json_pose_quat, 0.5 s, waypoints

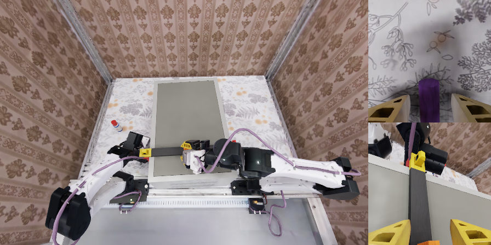R 87 21 289, 30 88 -37, 83 -5 56, 36. L 170 249 15, 31 -10 -94, -28 -96 1, 36. Camera -108 3 845, 50 3 -87, 0 -100 -3
{"right": {"position": [0.087, 0.021, 0.289], "rotation": [0.167, -0.486, -0.670, -0.536], "gripper": 0.036}, "left": {"position": [0.170, 0.249, 0.015], "rotation": [0.029, 0.976, -0.141, 0.164], "gripper": 0.036}}

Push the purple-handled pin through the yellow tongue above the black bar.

{"left": {"position": [0.171, 0.249, 0.015], "rotation": [0.028, 0.976, -0.141, 0.166], "gripper": 0.000}}
